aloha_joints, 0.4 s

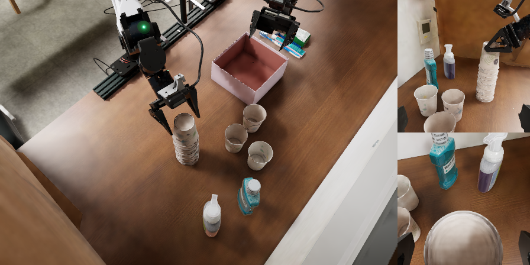R joints -25 81 55 -9 -10 -7, 395 -409 213, 78 -19 -59, -24 -97 0, 82. L joints -23 111 62 47 53 1, 407 -69 250, 25 -97 -1, -97 -25 2, 91. Camera 665 -661 871, -30 35 -89, 76 65 0
[-0.400, 1.938, 1.089, 0.815, 0.925, 0.017, 0.96, -0.442, 1.421, 0.958, -0.152, -0.168, -0.123, 0.86]

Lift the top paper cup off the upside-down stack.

[-0.400, 1.938, 1.089, 0.815, 0.925, 0.017, 0.97, -0.442, 1.421, 0.960, -0.155, -0.168, -0.123, 0.79]
